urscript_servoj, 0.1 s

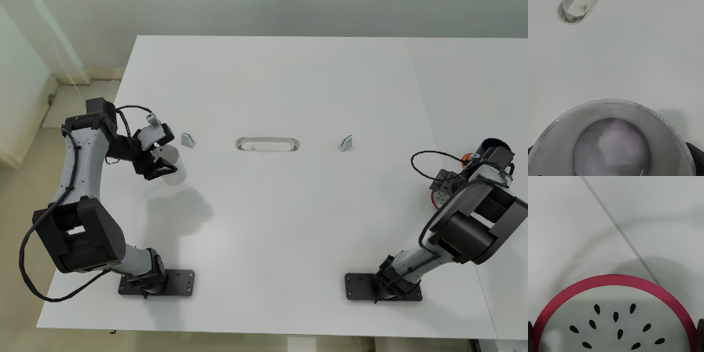R joints -43 93 56 -32 -2 -8, 263 -545 60, 29 -22 -93, -57 -82 1, 94. L joints 16 82 73 -71 38 72, 289 282 199, 30 -56 -77, -87 -49 2, 80. Camera -165 7 899, 50 2 -87, 2 -100 0
servoj([-0.7526, 1.6181, 0.9768, -0.5577, -0.0433, -0.1341]) # right
rq_move(11) # right
servoj([0.2738, 1.4319, 1.2680, -1.2338, 0.6718, 1.2625]) # left
rq_move(47) # left

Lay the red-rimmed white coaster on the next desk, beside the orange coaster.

servoj([-0.8418, 1.7205, 1.0750, -0.5663, -0.0455, -0.1200]) # right
rq_move(20) # right
rq_move(65) # left
